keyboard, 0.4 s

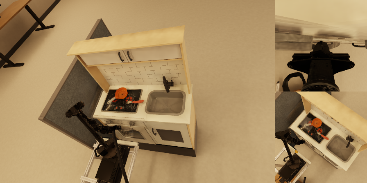R -480 1006 531, 54 79 29, 84 -50 -19, 0. Camera 890, -26 75 61, 95 32 0

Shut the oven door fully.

> d12 r9 s20 k7 e6 l9 z51
